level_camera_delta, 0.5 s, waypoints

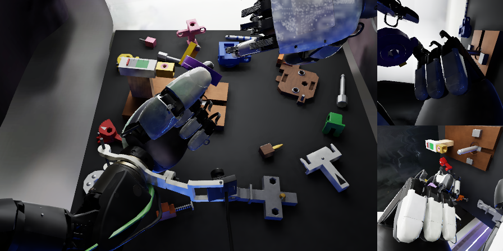R 101 312 339, -26 97 -4, 96 26 13, 62, tips 39 116 69, 42 28 76, 23 74 5, 38 72 -9, 49 71 -26. L 12 296 278, 28 -78 56, 13 61 78, 52, tips 32 -110 76, 33 -32 79, 17 -76 7, 31 -76 -4, 42 -80 -24. Camera 463, -2 83 56, 100 3 0

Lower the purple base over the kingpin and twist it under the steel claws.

R466425484463534510507t500500500i500500500 L500500500500500500455t500500500
